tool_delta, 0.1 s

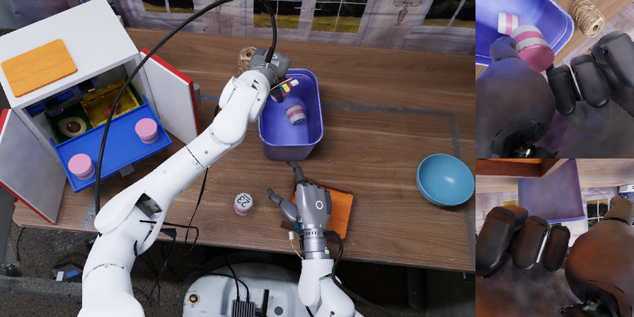R 115 1006 436, -42 57 70, -57 43 -70, 75, tips -67 -120 237, -65 -208 236, -22 -139 132, -6 -145 127, 10 -152 120. L 106 912 657, 2 99 10, 6 -11 99, 49, tips -57 140 223, -58 201 224, -24 151 121, -4 154 117, 18 153 117. Camera 1118, 0 90 45, 100 0 0

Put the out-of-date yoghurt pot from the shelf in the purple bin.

R500500500500500500502t500500500r500500500 L494504512500500500452t500499500i500500500
